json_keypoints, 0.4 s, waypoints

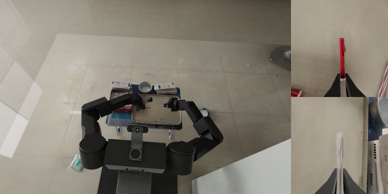R 496 -187 56, 40 57 -72, 84 10 54, 8. L 447 1 56, 7 -34 -94, -97 -23 1, 7. Camera -180 -43 1248, 52 2 -85, 7 -100 1
{"right": {"points": [448.7, -255.3, 142.4, 484.4, -188.0, 48.6, 508.0, -185.3, 63.8]}, "left": {"points": [437.7, 42.2, 168.9, 433.5, -1.9, 56.6, 459.7, 4.5, 56.3]}}

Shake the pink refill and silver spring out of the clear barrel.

{"right": {"points": [441.9, -232.3, 141.9, 488.1, -158.4, 58.6, 504.2, -154.8, 73.7]}, "left": {"points": [439.2, 40.7, 170.7, 439.1, -1.4, 57.8, 460.2, 3.8, 57.9]}}
